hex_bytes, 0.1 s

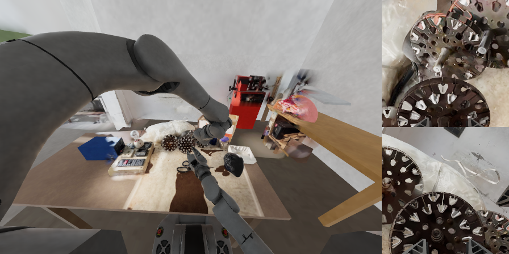R 6 530 545, -31 17 94, 77 -54 35, 33. L 36 475 594, -29 73 63, 71 60 -37, 29. Base. Camera 641, 1 53 85, 100 -1 0

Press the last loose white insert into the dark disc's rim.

done
